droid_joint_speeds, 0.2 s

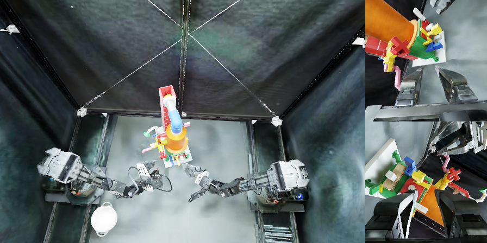R joints 7 5 50 -127 52 36, 87 -38 150, 53 81 -24, -26 42 87, 27. L joints -14 2 45 84 55 -82, 94 103 116, 71 -50 -49, -68 -32 -66, 32. Camera -207 7 1226, 44 -2 -90, 4 -100 4

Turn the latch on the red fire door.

[0.19, 0.06, -0.29, 0.85, 0.06, -1.19, 0.58, 0.01, 0.00, 0.01, 0.01, -0.01, 0.00, 0.48]
